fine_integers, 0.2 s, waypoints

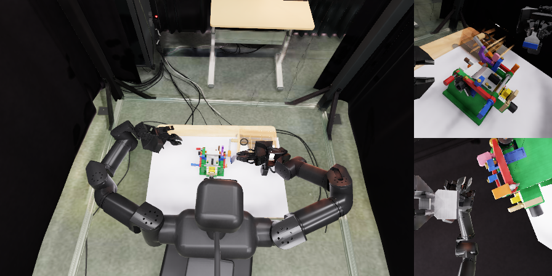R 383 -122 235, -1 100 -3, -93 0 38, 13. L 472 196 210, 5 -81 -59, -58 46 -67, 15. Camera -88 36 1337, 46 1 -89, 3 -100 1
38295,-12212,23525,-10285,15090,14783,1260,47213,19593,21024,8309,-24735,12804,1536

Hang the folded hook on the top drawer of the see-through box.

36697,-14207,22512,-6311,16388,15899,0,47212,19602,21025,8310,-24732,12804,1518
